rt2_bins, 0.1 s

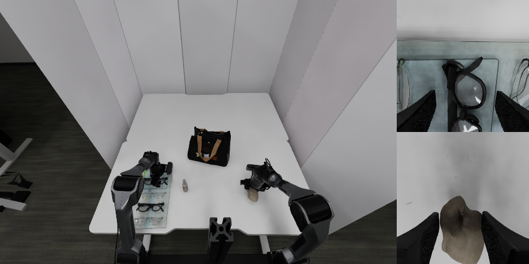R 312 -235 78, 15 -2 -99, -14 -99 0, 50. L 381 281 35, -3 0 -100, -100 -2 3, 70. Camera -126 27 973, 69 2 -72, 1 -100 -2

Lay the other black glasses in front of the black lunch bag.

0 128 128 128 128 128 128 153 128 128 126 128 128 128 77
